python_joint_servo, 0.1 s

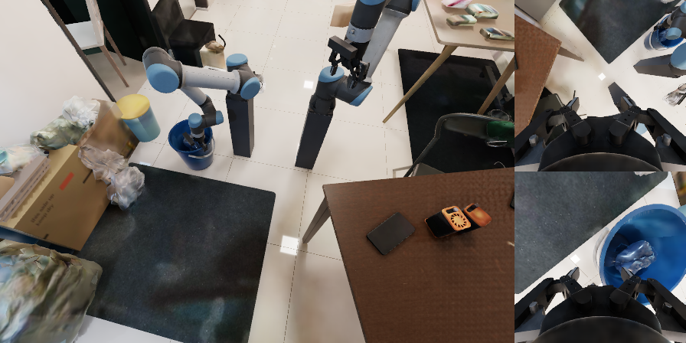R joints -233 -24 140 -209 -100 -16, 269 -457 -397, -11 -14 -98, -60 -78 18, 85. L joints -203 -114 97 -73 -90 18, 328 253 276, 1 0 -100, -66 -75 0, 85. Camera 1096 117 830, -50 -12 -86, -23 97 0
right.servo_j([-4.074, -0.427, 2.452, -3.647, -1.742, -0.280])
right.gripper.move(0.085)
left.servo_j([-3.544, -1.996, 1.690, -1.271, -1.571, 0.309])
left.gripper.move(0.085)

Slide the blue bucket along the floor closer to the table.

right.servo_j([-4.095, -0.400, 2.442, -3.668, -1.741, -0.302])
